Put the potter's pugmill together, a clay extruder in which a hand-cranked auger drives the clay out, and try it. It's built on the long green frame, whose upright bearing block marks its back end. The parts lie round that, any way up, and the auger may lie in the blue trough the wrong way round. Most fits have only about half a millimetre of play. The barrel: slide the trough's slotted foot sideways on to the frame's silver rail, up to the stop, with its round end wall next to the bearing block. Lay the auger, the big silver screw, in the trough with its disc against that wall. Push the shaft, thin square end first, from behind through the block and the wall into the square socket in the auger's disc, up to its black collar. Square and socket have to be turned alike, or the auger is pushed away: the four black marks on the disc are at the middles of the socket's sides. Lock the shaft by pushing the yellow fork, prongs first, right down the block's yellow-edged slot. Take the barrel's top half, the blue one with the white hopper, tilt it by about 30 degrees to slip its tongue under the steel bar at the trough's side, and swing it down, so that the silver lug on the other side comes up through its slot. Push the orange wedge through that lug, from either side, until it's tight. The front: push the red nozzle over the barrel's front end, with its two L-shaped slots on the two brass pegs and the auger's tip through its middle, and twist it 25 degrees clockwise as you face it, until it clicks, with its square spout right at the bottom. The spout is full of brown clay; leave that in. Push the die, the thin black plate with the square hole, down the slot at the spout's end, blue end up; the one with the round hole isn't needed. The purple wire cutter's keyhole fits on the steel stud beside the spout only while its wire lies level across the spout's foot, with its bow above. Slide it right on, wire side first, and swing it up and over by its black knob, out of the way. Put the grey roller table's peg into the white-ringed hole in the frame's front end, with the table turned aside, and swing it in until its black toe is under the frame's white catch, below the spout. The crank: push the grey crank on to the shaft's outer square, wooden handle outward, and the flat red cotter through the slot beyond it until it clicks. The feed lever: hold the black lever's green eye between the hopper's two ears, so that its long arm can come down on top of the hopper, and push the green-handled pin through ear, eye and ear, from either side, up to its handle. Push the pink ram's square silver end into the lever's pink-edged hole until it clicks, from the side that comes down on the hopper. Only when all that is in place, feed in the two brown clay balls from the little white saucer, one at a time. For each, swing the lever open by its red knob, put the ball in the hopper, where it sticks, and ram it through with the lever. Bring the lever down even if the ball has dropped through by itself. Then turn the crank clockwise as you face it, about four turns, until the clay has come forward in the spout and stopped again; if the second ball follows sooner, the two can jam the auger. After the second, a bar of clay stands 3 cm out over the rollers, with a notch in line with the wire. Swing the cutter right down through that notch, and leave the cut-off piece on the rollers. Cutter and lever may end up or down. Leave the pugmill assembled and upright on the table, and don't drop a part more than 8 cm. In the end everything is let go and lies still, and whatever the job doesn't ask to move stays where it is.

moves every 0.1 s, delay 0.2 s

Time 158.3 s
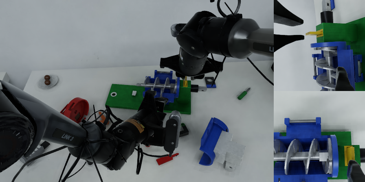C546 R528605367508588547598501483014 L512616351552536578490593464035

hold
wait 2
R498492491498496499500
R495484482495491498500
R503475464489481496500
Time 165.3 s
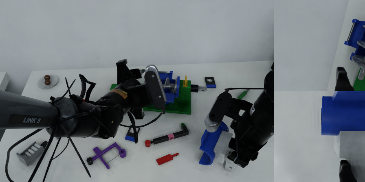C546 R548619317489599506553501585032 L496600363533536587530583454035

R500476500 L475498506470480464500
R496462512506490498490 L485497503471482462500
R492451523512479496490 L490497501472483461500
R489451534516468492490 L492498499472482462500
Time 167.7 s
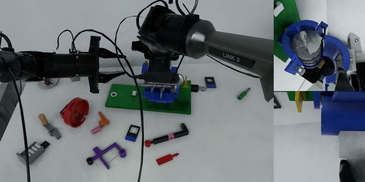C546 R512595378510573567401500515032 L486598372581540543512417555035

R501491503503500500490 L500494500
R500491503503500500490 L499496500
R501490502 L499497500
R501490502
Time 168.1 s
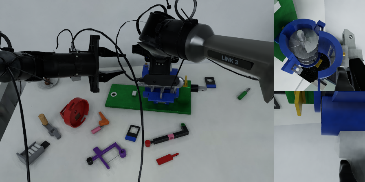C546 R512597378510573568401501514032 L486597372582538543510417555035

R500490502
R501491502
R501491502
R501492501
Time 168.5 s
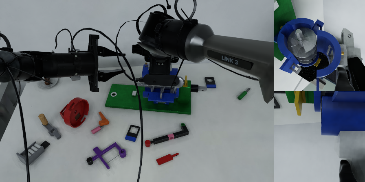C546 R512596378510572568401501514032 L486597372582538543510417555035

R500493501
R500494501
R500496501
R500497500
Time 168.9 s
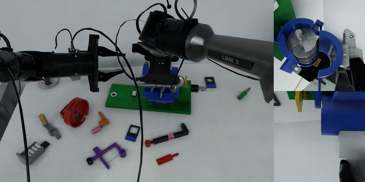C546 R512595379510571569401501514032 L486597372582538543510417555035

hold
hold
hold
hold
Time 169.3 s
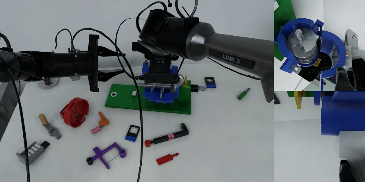C546 R512595379510571570401500514032 L486597372582538543510417555035

hold
R500503500
R500505500
R499507500
R498509499
R500509499
R501510499
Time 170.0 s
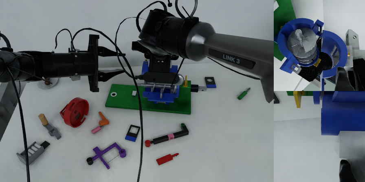C546 R512594379510571570401500515032 L486597372582538543510417555035

R502509499
R503508499
R502506499
R501505500
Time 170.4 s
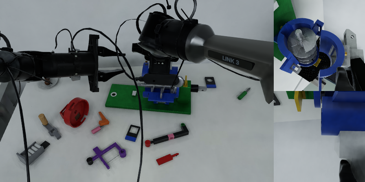C546 R512595379511571570401500515032 L486597372582538543510417555035

R500505501
R500507501
R500508502501499500490
R500509503
R501509503
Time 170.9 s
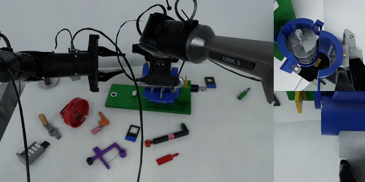C546 R512596379510571570401500515032 L486597372582538543510417555035

R500508504501499499490
R501509503
R501509503
R500510502
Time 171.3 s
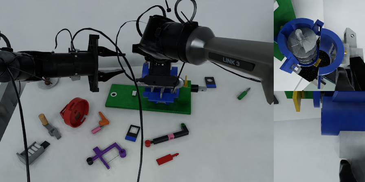C546 R512596379510569572401500514032 L486597372582538543510417555035

R501510501
R501511501
R501511501
R501510501
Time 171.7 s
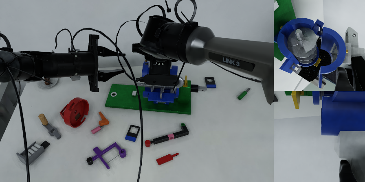C546 R512595380510568572401499514032 L486597372582538543510417555035

R501509500
R500508499
R500508499
R499506498
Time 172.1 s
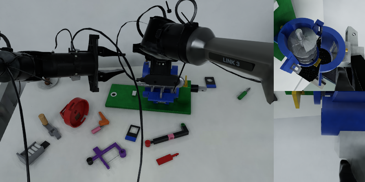C546 R512596380510568573401500514032 L486597372582538543510417555035

R499506498
R499506498
R500505498
R499505498
R500505499
R500505499
R500504499
R500504499
R500504499
R500504499
R500503499
R500503499
R500503499
R500503499
R500503499
R500502499
R501502500
R501502500
R500502499
R500502499
R500502499
R500500498498501500490
R499497497497501500490
R498495496496501500490
R497493496497502501490
R496493495
R497494495
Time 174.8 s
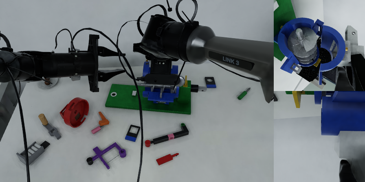C546 R512596381510569572401500514032 L486597372582538543510417555035

R497494495
R497494495
R497494495
R497494495
R497495495
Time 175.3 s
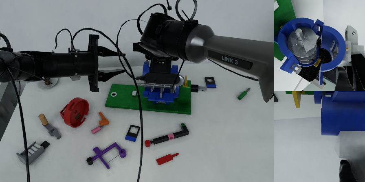C546 R512596381510570571401500514032 L486597372582538543510417555035

R498495496
R498493499
R500488503
R500489503
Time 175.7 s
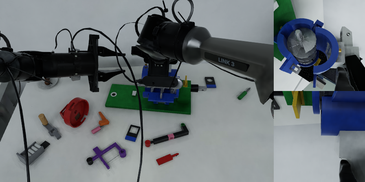C546 R511598379511572568401501515032 L486597372582538543510417555035

R500490503
R500490503
R500491502
R500492502
R501493502
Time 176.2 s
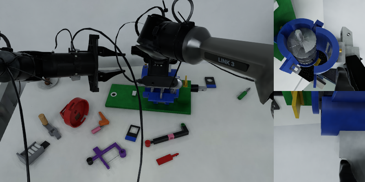C546 R511598379511572569401501515032 L486597372582538543510417555035

R501493503
R502494503
R503495503
R502497502
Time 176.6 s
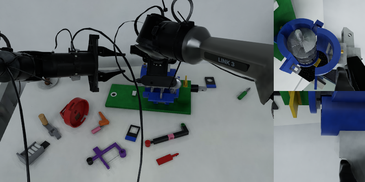C546 R511597378511572569401500515032 L486597372582538543510417555035

R502498502
R501499501
hold
hold
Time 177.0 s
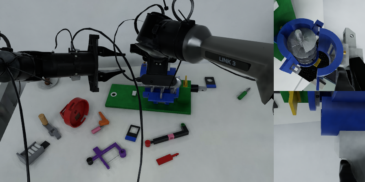C546 R510596379510571569401499515032 L486597372582538543510417555035

hold
R502498500499499499490
R504495500
R504496500
R503498500
hold
R501502500
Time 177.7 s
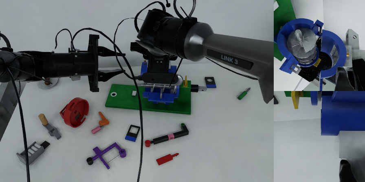C546 R511594379510571570401500514032 L486597372582538543510417555035

R501502500
R501502500
R501502500
hold
hold
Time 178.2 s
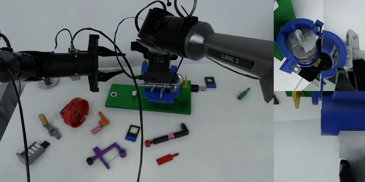C546 R511594379510571569401500514032 L486597372582538543510417555035

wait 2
R500503500
R500505500
R500507499
R501509499
R501509499
R502507500
R502504500
